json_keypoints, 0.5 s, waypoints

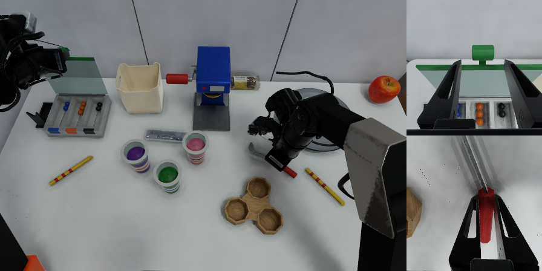R 355 -189 18, 6 5 -100, 77 -64 1, 15. L 551 388 196, 86 1 -50, 1 -100 0, 45. Camera 56 0 656, 50 2 -86, 3 -100 0
{"right": {"points": [347.9, -194.9, 137.7, 342.0, -177.6, 17.8, 368.5, -199.8, 18.3]}, "left": {"points": [447.7, 386.7, 256.5, 551.7, 355.4, 196.1, 551.1, 420.0, 196.0]}}

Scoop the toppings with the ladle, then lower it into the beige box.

{"right": {"points": [347.7, -194.7, 180.2, 346.1, -182.5, 60.4, 361.5, -195.3, 60.5]}, "left": {"points": [447.4, 386.9, 255.4, 551.8, 355.3, 195.9, 551.3, 419.9, 195.8]}}
